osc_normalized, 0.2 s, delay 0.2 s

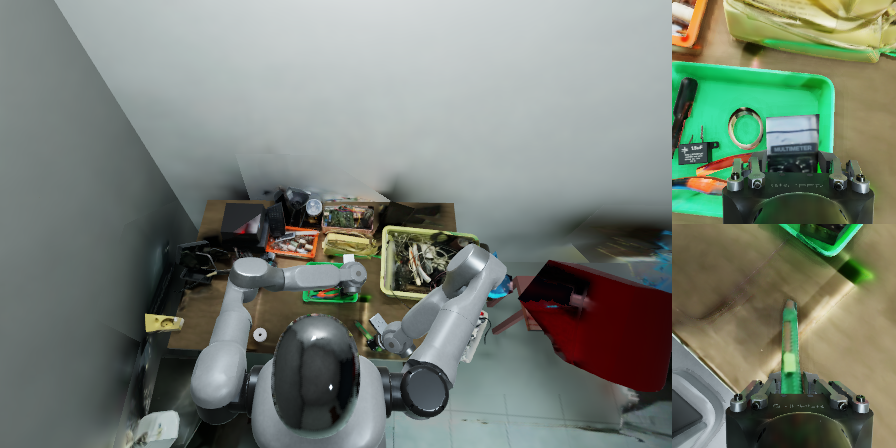R 245 -181 21, 21 16 -96, 62 -79 0, 26. L 464 -85 22, 26 2 -97, 6 -100 0, 59. Camera -91 -21 1475, 51 -1 -86, 0 -100 2

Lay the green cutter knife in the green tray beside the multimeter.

[0.001, -0.003, 0.054, 0.000, 0.000, 0.000, 0.75, 0.000, 0.000, 0.000, -0.002, 0.003, 0.003, 0.12]
